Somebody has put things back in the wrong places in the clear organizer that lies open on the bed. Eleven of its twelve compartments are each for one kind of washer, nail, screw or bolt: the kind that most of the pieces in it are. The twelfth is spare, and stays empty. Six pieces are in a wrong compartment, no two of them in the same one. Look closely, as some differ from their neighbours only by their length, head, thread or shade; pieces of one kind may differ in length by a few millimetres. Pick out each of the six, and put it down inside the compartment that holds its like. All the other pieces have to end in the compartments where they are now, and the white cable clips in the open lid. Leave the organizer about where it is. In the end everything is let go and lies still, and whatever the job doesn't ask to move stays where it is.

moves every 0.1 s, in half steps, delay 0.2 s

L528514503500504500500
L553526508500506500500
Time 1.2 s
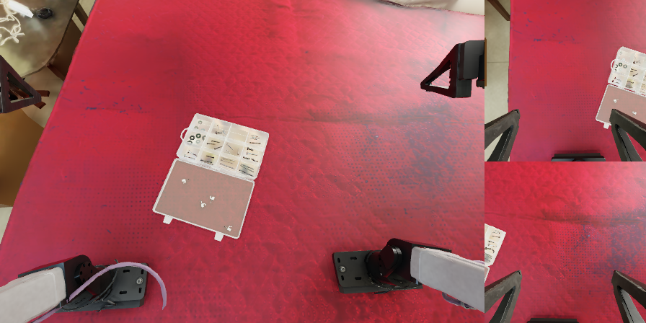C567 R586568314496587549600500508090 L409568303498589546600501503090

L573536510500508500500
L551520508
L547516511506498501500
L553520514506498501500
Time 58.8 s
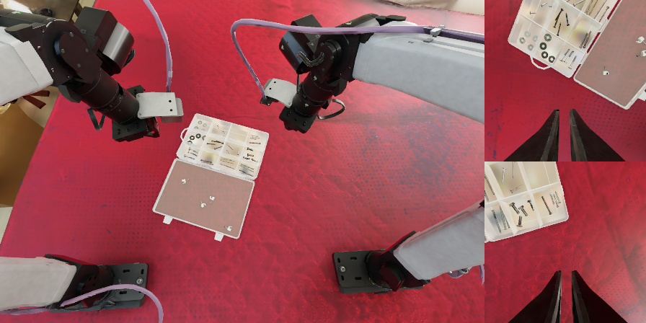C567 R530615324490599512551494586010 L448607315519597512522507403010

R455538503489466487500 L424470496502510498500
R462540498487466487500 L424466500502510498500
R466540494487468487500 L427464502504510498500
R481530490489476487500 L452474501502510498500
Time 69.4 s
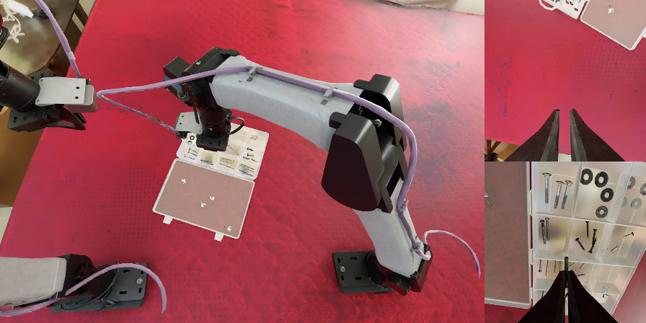C567 R484629315494600503517498599002 L416597313520597510518507402010

R481538506502506504498
R487532507504504504498
R492534503
R494532503
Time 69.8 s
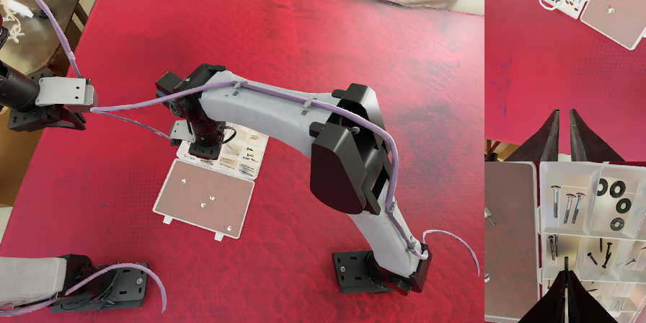C567 R480634313494600503520498598002 L416597313520597510518507402010

R494528503
R494528503
R496526502
R496526502
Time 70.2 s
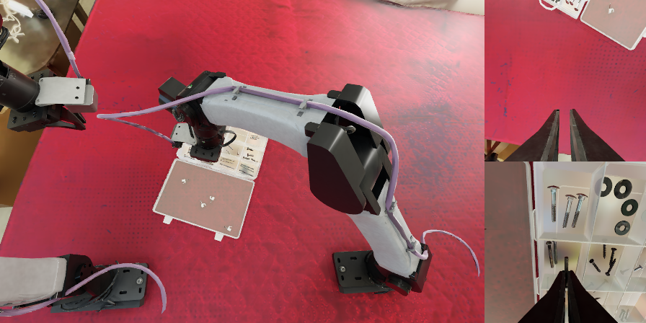C567 R480637313493600504521497598002 L416597313520597510518507402010

R498530500
R500532500
R500528498498500498514
R498522500498500498508
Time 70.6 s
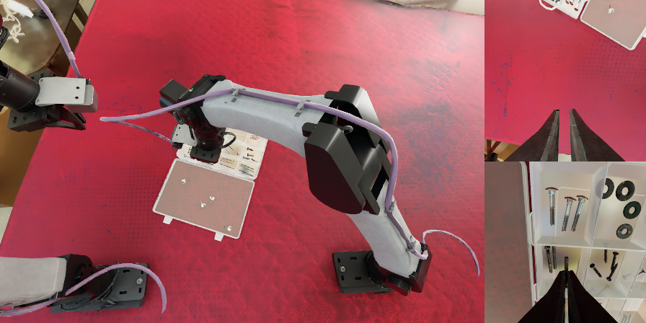C567 R480639314493600504521497598002 L416597313520597510518507402010

R498516500500500498505
R498514500
R498512500
R498512500
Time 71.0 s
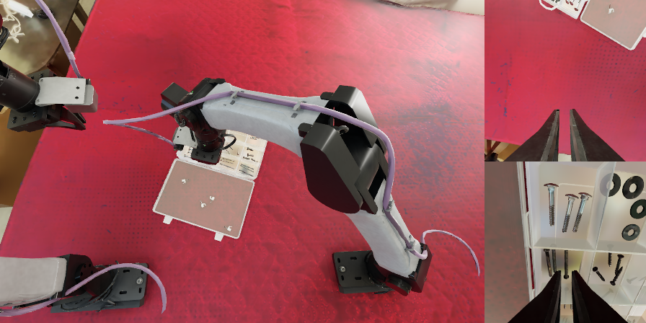C567 R480641313493600504521497598010 L416597313520597510518507402010

R500512500
R500508500
hold
hold
